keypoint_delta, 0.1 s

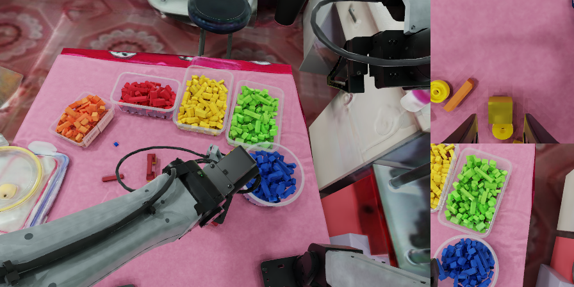R 256 247 253, -6 88 48, 99 0 13, 98. L 26 521 121, 9 97 23, 93 0 -37, 35. Camera 560, 8 89 45, 100 -9 0

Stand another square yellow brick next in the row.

R500500500500500500500500500 L500516500503502496495501500
